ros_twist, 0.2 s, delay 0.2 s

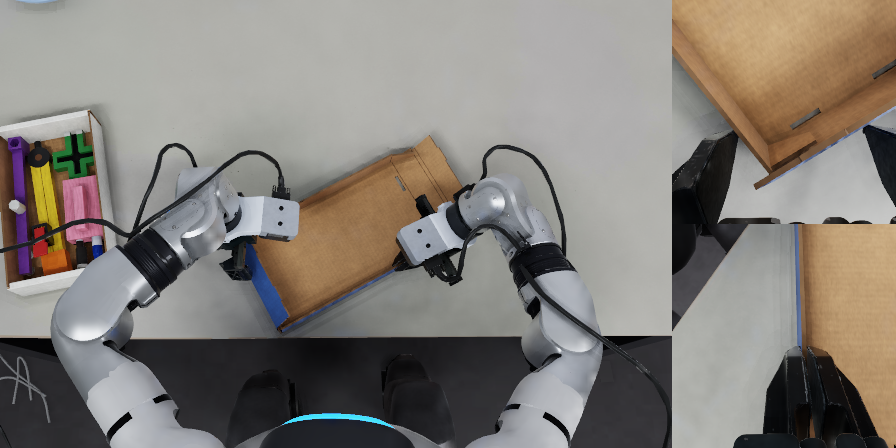R 273 -74 33, -32 61 -73, 86 50 4, 2. L 286 131 41, -12 -17 -98, -99 0 13, 73. Camera 60 6 938, 28 1 -96, 3 -100 0

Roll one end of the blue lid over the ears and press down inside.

right_twist: {linear: {x: 0.000, y: 0.000, z: 0.000}, angular: {x: -0.02, y: 0.00, z: 0.01}}
right_gripper: {position: 0.000}
left_twist: {linear: {x: 0.003, y: -0.020, z: -0.003}, angular: {x: 0.00, y: 0.14, z: 0.71}}
left_gripper: {position: 0.072}
